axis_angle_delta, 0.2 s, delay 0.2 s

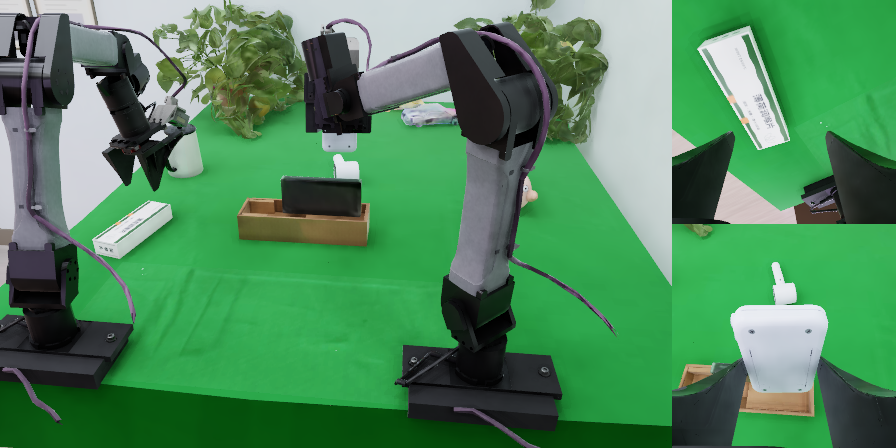R 392 -73 241, 96 6 -29, 6 -100 0, 64. L 354 314 122, 11 -22 -97, -47 -87 15, 87. Camera -600 -190 584, 87 11 -49, 12 -99 -1

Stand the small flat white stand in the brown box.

right position: -3.2 1.9 -0.1; rotation: -0.02 -0.97 -0.26 13.1; gripper: 2.4
left position: -0.4 3.0 -1.1; rotation: 0.60 0.39 0.70 19.5; gripper: 8.7
